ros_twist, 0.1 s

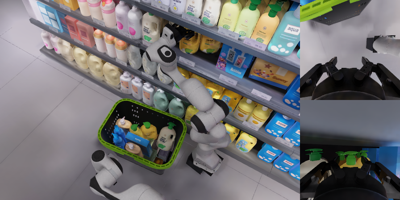R 430 -586 987, -20 -96 20, -98 21 2, 74. L 322 304 444, -5 2 -100, -100 3 5, 85. Camera -166 485 1991, 36 -42 -83, -76 -65 0

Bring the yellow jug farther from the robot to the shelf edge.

right_twist: {linear: {x: -0.001, y: 0.002, z: -0.004}, angular: {x: 0.00, y: 0.00, z: 0.00}}
right_gripper: {position: 0.074}
left_twist: {linear: {x: 0.000, y: 0.000, z: 0.000}, angular: {x: 0.00, y: 0.00, z: 0.00}}
left_gripper: {position: 0.085}
